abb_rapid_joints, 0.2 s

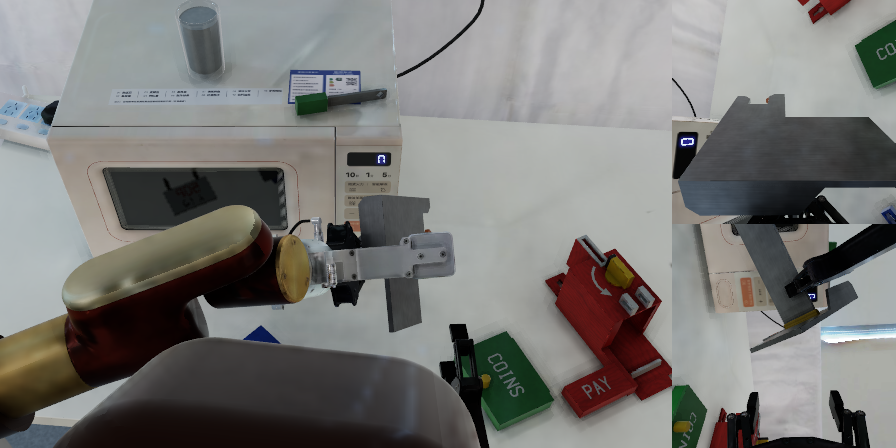R joints 16 51 -77 -128 -38 66 -28, 398 -117 179, 99 15 -3, 4 -4 100, 69. L joints -60 29 65 -109 8 65 -41, 511 -10 185, 61 -35 -71, -79 -15 -60, 5. Camera -46 -22 939, 63 5 -78, 8 -100 0
T_ROB_R: MoveAbsJ [16.1,50.8,-76.8,-128.0,-38.2,65.6,-27.6], vmax, fine, tool0;
T_ROB_R: g_MoveTo 69.2;
T_ROB_L: MoveAbsJ [-60.2,28.5,65.4,-109.3,8.0,65.2,-40.8], vmax, fine, tool0;
T_ROB_L: g_MoveTo 4.9;

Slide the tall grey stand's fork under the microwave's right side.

T_ROB_R: MoveAbsJ [14.3,44.7,-76.9,-124.6,-68.5,68.3,-2.1], vmax, fine, tool0;
T_ROB_R: g_MoveTo 69.3;
T_ROB_L: MoveAbsJ [-67.1,26.5,64.1,-101.7,5.2,63.3,-53.0], vmax, fine, tool0;
T_ROB_L: g_MoveTo 0.0;
